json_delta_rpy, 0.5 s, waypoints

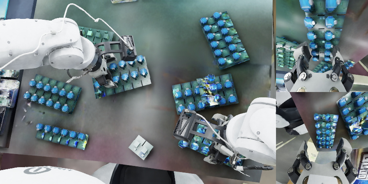R 216 -264 100, 1 29 -96, 94 -33 -9, 103. L 414 39 58, 4 -19 -98, -96 -27 2, 73. Camera 146 -200 843, 25 18 -95, 5 -98 -17

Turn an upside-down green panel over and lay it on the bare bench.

{"right": {"position": {"x": 0.1, "y": 0.0, "z": 0.0}, "rotation": {"roll": 0.1, "pitch": 0.0, "yaw": 0.0}, "grip": 0.85}, "left": {"position": {"x": 7.6, "y": 7.9, "z": 2.5}, "rotation": {"roll": 0.5, "pitch": -0.9, "yaw": 1.1}, "grip": 0.27}}
